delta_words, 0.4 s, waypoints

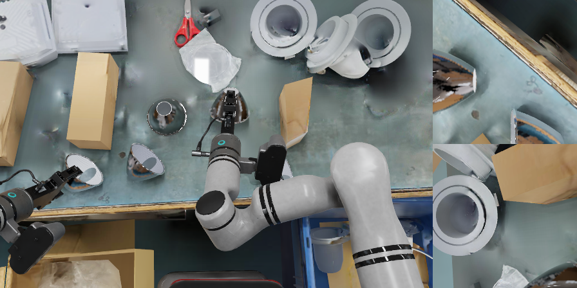R 33 798 306, 8 61 79, -6 79 -61, 55. L -303 800 141, 22 88 42, -68 44 -58, 64. Camera 864, 1 96 27, 100 -1 0

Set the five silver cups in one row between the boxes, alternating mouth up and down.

R down 1 away 1 open 9 L right 6 down 18 away 11 tipaway 0 close 5
